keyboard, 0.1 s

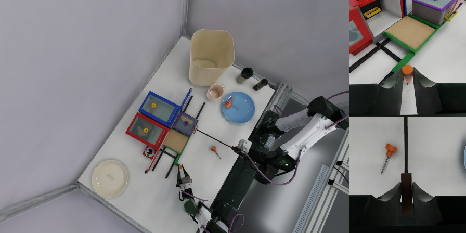R 325 881 -17, -67 66 35, 47 0 89, 18. L 31 924 -112, -23 14 96, 97 0 24, 16. Camera 986, 0 98 18, 100 0 0

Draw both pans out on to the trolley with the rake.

R> x18 L> x7
